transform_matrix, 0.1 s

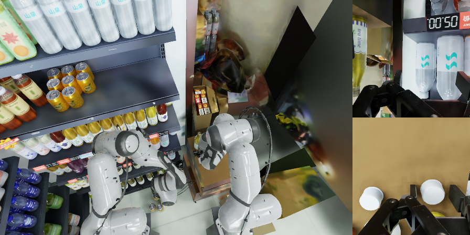R 454 -188 -622, 8 1 -100, -10 99 0, 54. L 417 20 -504, 93 -13 -35, 14 99 0, 82. Camera -86 8 740, 55 -2 -84, -8 -100 -3
right matrix: -0.991 -0.100 0.084 0.454 -0.100 0.995 0.011 -0.188 -0.085 0.002 -0.996 -0.622; gripper: 0.054
left matrix: -0.343 0.141 0.929 0.417 0.049 0.990 -0.132 0.020 -0.938 0.000 -0.346 -0.504; gripper: 0.082

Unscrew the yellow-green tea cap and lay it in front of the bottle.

right matrix: -0.991 -0.102 0.084 0.452 -0.101 0.995 0.011 -0.189 -0.085 0.003 -0.996 -0.612
left matrix: -0.342 0.141 0.929 0.417 0.049 0.990 -0.133 0.020 -0.938 0.000 -0.345 -0.504; gripper: 0.083
